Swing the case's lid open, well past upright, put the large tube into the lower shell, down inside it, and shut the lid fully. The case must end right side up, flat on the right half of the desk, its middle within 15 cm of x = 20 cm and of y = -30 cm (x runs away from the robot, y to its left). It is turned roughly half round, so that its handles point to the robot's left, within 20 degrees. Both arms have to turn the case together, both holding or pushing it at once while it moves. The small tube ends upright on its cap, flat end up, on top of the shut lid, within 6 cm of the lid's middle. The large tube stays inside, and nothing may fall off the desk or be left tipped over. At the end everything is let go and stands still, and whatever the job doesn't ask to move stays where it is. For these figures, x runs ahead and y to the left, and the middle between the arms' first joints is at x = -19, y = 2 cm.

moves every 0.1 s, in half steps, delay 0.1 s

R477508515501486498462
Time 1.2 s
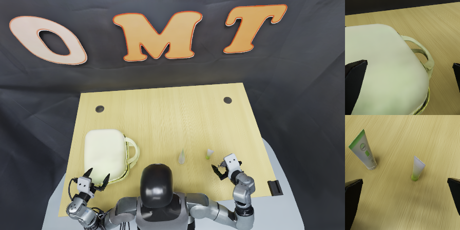C560 R559724321465560572591502542082e572717260 L422725311530527591595497470082e423743254

R455518527501474498462
R436524537499464496477
R430530537497462495495e508486531
R442526530497470495500e506480522
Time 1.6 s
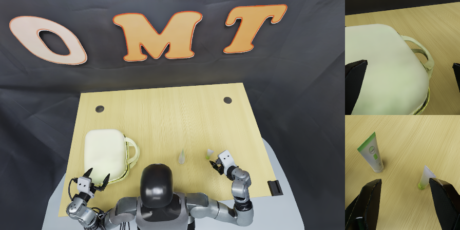C560 R552727326456561566584501555045e573718264 L422725311530527591595497470082e423743254

R440522530498474499500
R435520534500476500500
R429524535498474499500
R427526532496476499500
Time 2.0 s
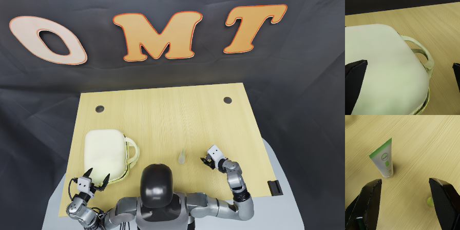C560 R541731332447562557574500568045e574715270 L422725311530527591595497470082e423743254

R427526532496480501500
R425524532498482501500
R426526530499486504500
R424526528500488506500
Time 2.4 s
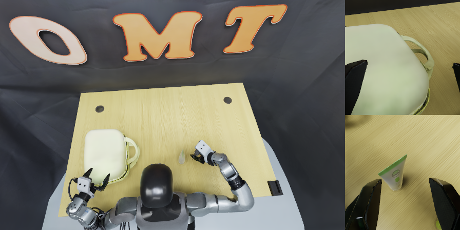C560 R528735338441564549564500577045e573707278 L422725311530527591595497470082e423743254

R425524526500490508500
R425524524500494508500
R426520528505500514500
R413502533511500522500
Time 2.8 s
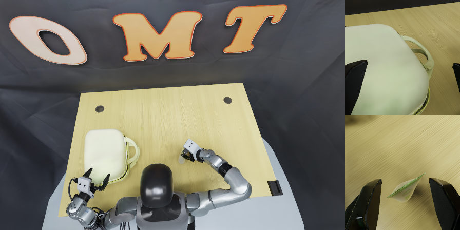C560 R517744341440568543560502580045e565688287 L422725311530527591595497470082e423743254

R401480538521496516500
R404480535520498511500
R431466527521496508500
R456440532526496505500
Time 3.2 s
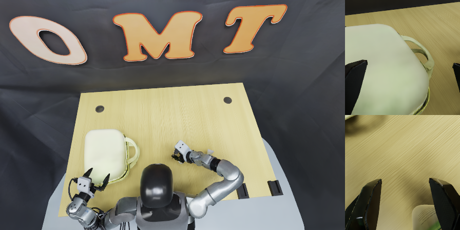C560 R505752342437566542561509578045e562693298 L422725311530527591595497470082e423743254

R473438530526496505500
R488468513512496501500
R494478509508498500500
R494482507508498500500
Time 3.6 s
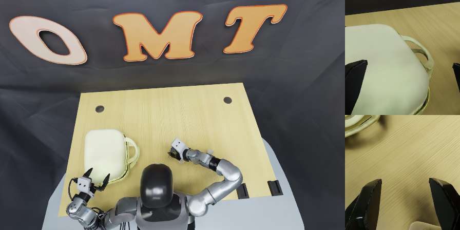C560 R501747346436561546560503580045e562696298 L422725311530527591595497470082e423743254

R495484505506498502500
R495488503
R498492501
R499496502
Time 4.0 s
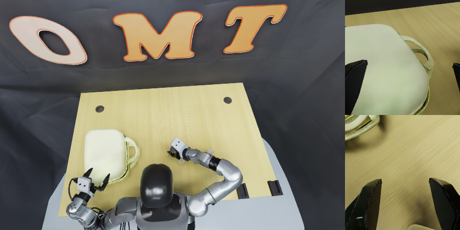C560 R500745346435560547560501580045e562696298 L422725311530527591595497470082e423743254

hold
hold
hold
hold
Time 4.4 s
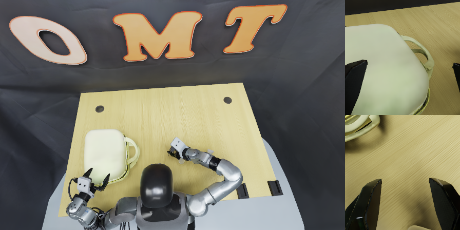C560 R500745346435560547559501580045e562696298 L422725311530527591595497470082e423743254

R504500501e501500498
R509498504502504499500e501498496
R518496511505508495500e503494495
R527496515506510493500e504492491
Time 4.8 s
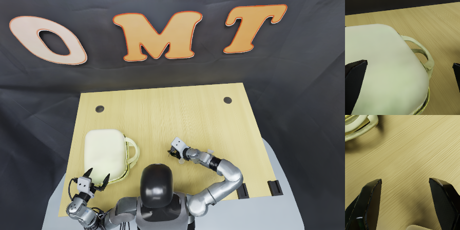C560 R501744347436559549560500580045e563696298 L422725311530527591595497470082e423743254

R537494518506512491500e506490487
R548492521509516490500e507488481
R557488526511520489500e510488478
R564488525511524490500e511490476
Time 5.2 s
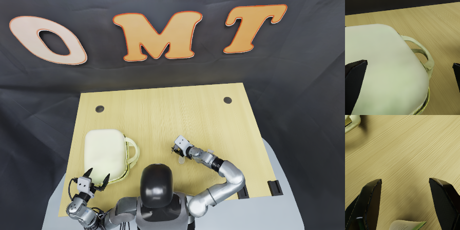C560 R508741351443559558567492574045e564694295 L422725311530527591595497470082e423743254

R570486525511528490500e512492472
R576484524510530492500e514494471
R581486522510532494500e515498469
R582486520509532498500e515504467
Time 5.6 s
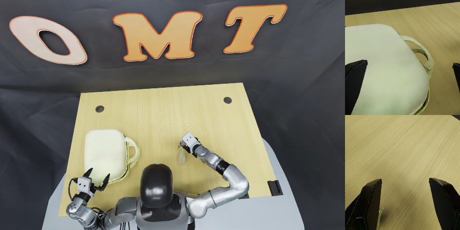C560 R521736356457554572578482560045e566693289 L422725311530527591595497470082e423743254

R581488515508534502500e517510467
R576490512509532506500e516516469
R569488512510532509500e518522472
R557490511511528513500e516532477
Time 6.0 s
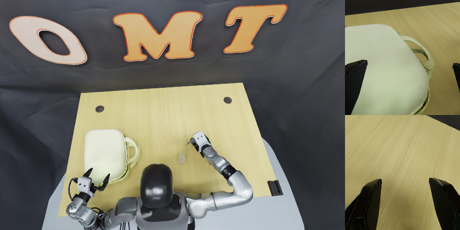C560 R535733359472548583589480541045e570695283 L422725311530527591595497470082e423743254

R546504506506526518500e517544484
R535534499494524521500e517552492
R522566494484520521500e512552501
R503560497486512521500e508550508
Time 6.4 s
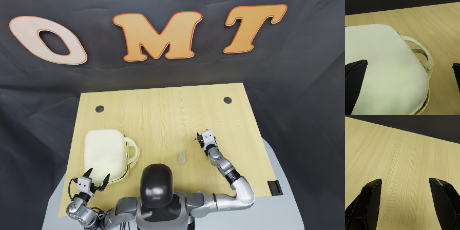C560 R542728362480537591596490526045e573703280 L422725311530527591595497470082e423743254

R479550501490506522500e504550518
R460546504489500520500e499548527
R439544504489494520500e493546535
R421544502487486517500e489542543
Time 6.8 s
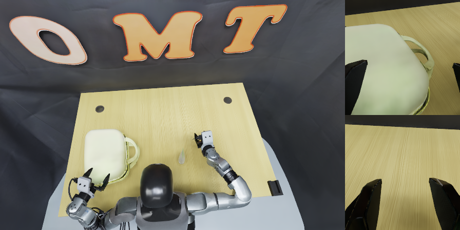C560 R538734363477535591597506522045e573713284 L422725311530527591595497470082e423743254

R410540497488482513500e483536547
R399536492488478507500e478530552
R392528486491474504500e475522555
R387524480492470500500e471514556
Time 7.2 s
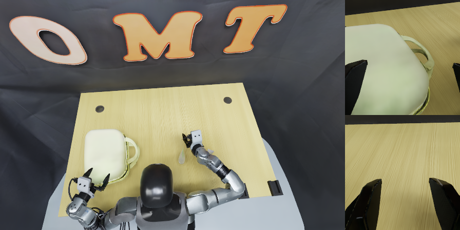C560 R520738365463536586593517532045e570720293 L422725311530527591595497470082e423743254

R389522473493470496500e469508556
R393518467496468493500e465502553
R401516461497468489500e464496550
R407514459499470487500e465490547
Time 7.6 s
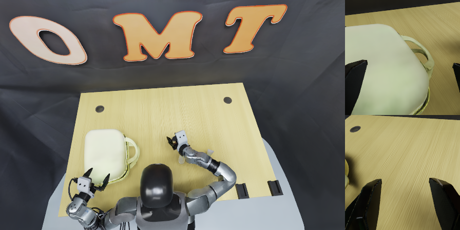C560 R499739361447537577585518550045e563722304 L422725311530527591595497470082e423743254

R418512458502472486500e464486542
R430514459502474484500e467484537
R442512462504476485500e469484531
R452512464504480485500e472484526
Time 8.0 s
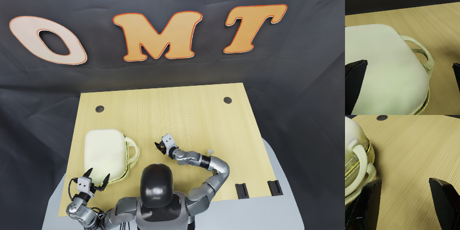C560 R483740354437539567575510565045e556720312 L422725311530527591595497470082e423743254

R463512469506484485500e476484521
R472510474506486487500e481486516
R480508480504490491500e487488511
R489504487502494494500e492492506
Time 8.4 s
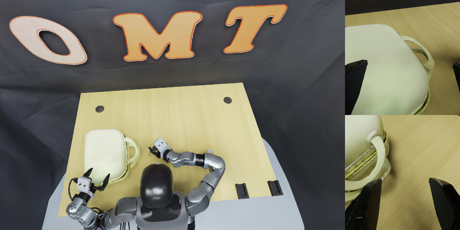C560 R476741350433543561569503573045e552718316 L422725311530527591595497470082e423743254

R496500493e498494501
R499496496
R501496498
R501496498
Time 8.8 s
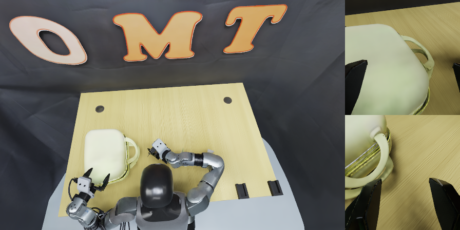C560 R475742349433543561568501574045e551717316 L422725311530527591595497470082e423743254

R501496498
hold
hold
hold
hold
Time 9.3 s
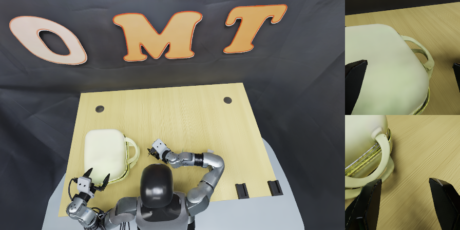C560 R475741348433543560567501574045e551717316 L422725311530527591595497470082e423743254

R491508502502504501500 L497512497496500501460
R483514502502510501500 L491522496491500502460
R476518504502514501500 L489532495489500503460
R479522509504518499500 L489532495488498505460
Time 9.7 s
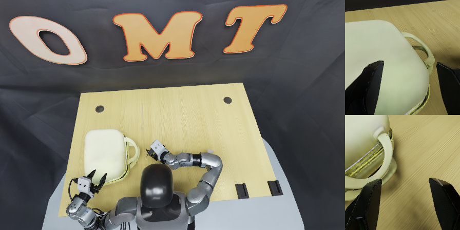C560 R473743348434543562569501573045e548719317 L421727311530530591595496470044e424743252

R485518509504516499500 L491528496491500504463e513490466
R485518509502516501500 L493526494491500504479e514488462
R481518507498516499500 L500526494493502502500
R478520505498518499500 L500528494493502504500
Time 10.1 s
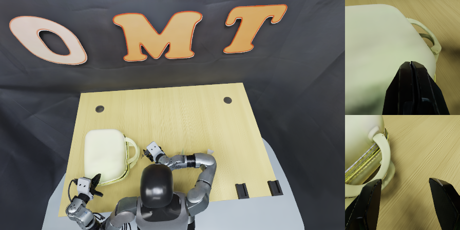C560 R469746348440543568575500566045e542723319 L419733309527537589596496472000e426742247

R480522507499518498500 L496532491491502504500
R484516506498516499500 L496526491493500504500e514488471
R484516506497516497500 L497526489493500504500e519488468
R480516505493516496500 L502524486493502502500
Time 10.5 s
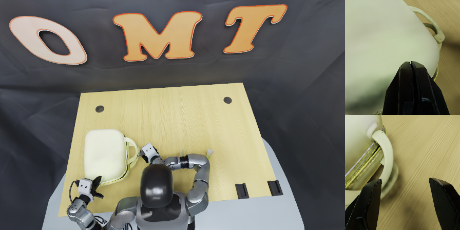C560 R465749348447545572581501559045e534726320 L418738308526542587596496473000e429742243

R474520504489518495500 L502526486495502503500
R478520505489520495500e450522493 L500528484493500504500
R486514505492514498500e467522491 L499520487495500505500
R486512505489512493500 L501522488e516488477
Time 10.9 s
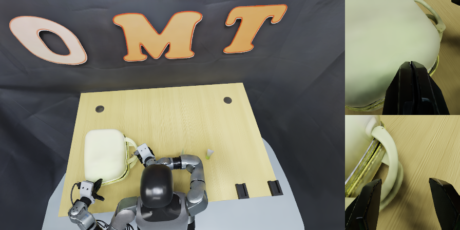C560 R460753347455551573586502551045e526728320 L418742305527544586596496472000e432741239

R482510506485514488500 L501526488497502503500e521488477
R478514498479514486500 L501526488
R482520499477514486500 L504524493
R481522501475512485500e448500486 L503528490497502503500
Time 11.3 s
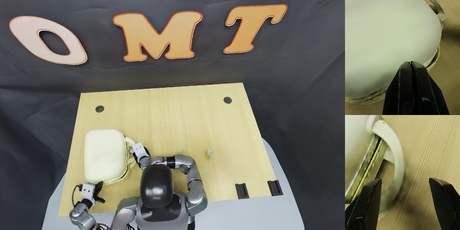C560 R457754348464560572590501544045e518728319 L419747303527546585596496472000e435740236

R482520499476510488500e451504483 L501528490
R488520507486506492500 L503526490497504503500
R497520518495504495500 L503526490e514490485
R493518517 L503526490e512488485
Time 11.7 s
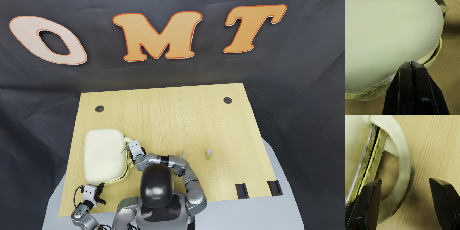C560 R454758348473570566592500539045e511728317 L419751302527547584596497471000e438741235

R490514514e487512488 L502524492499504504500
R491514510e485516486 L505518495
R493512513 L502518492
R494510513 L502516492
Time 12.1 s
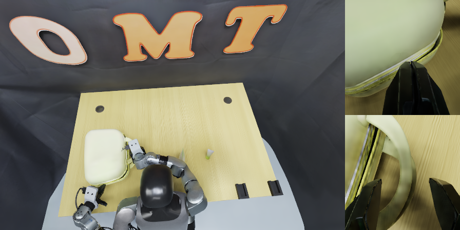C560 R453760351473570566592500538045e510729316 L419756301528547584595498469000e440741234

R495508505 L502510494
R493506502 L500506500e498488493
R491504504 L499504502499504502500e493488494
R491506504 L499506504
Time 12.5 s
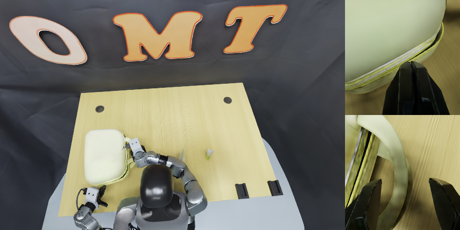C560 R454762353474571566593499538045e509729316 L419758301528548583595498469000e441741234

R491508504 L501502504
R491508502 L501502504
R491506502 L499502504
R493504502 L499502504501502502500
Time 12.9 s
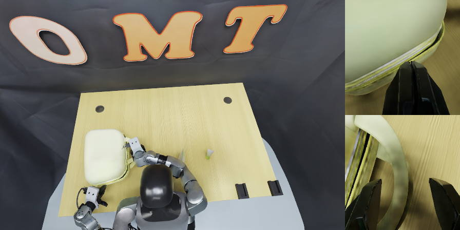C560 R453763354474571566593499538045e508729315 L419759301529548583595498468000e440740234

R493504502 L499502504
R491504502 L499502504
R491504502 L499502504501502502500e495492497
R493506502 L499502504e493490496
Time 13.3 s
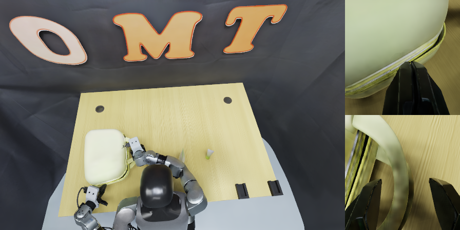C560 R452764355474571566593499538045e508729315 L419759302530547583594498467000e440741234

R493506502 L499504502
R491506502 L501500502502504501500
R491504504 L501502502
R493504502 L501500502
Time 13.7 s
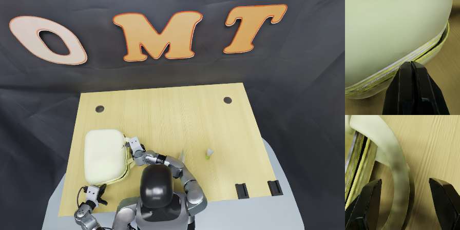C560 R452766356474571566593500538045e507728315 L419761303530548583594499467000e439740234

R494502500
R495500497
R495500497
R493498496
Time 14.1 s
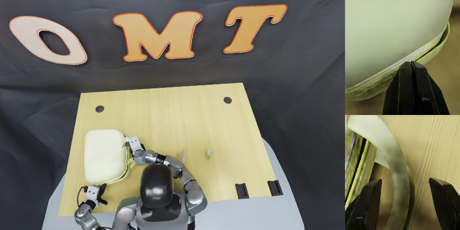C560 R452766356474571566593500537045e507728315 L419761303530547583594499466000e439740234

R493498494
R495498497
hold
hold
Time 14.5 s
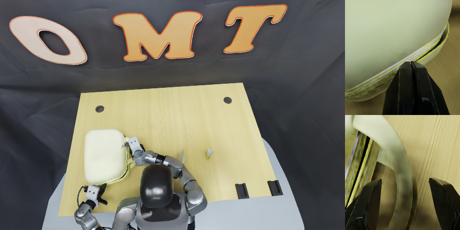C560 R451766356473570566592499539045e506728315 L419761303530547583594499466000e439740234

hold
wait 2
R500500500500500500460 L498500501
R500500500500500500460 L497500503
R500500500500500500471 L497500505
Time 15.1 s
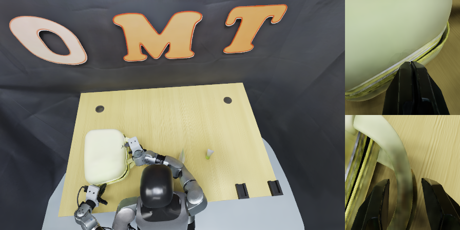C560 R451766356473570566592499539022e506728315 L419761303530548583594500465000e438740234

R502500501500500500487 L496502507
R502500501500500500486 L498502508
R501500498500500500486 L498502508
L500502508
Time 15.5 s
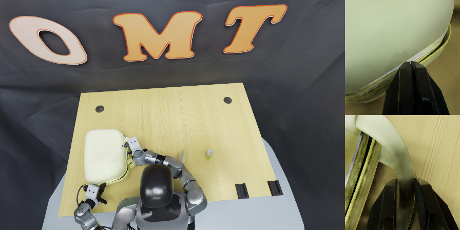C560 R451766356472570566592499539014e506728315 L418760304530548582594500465000e437740235

L500502508
R509502504 L509502513502504499500
R520502510 L520502518502508501500
R527500513500502500490 L528502520504510501500
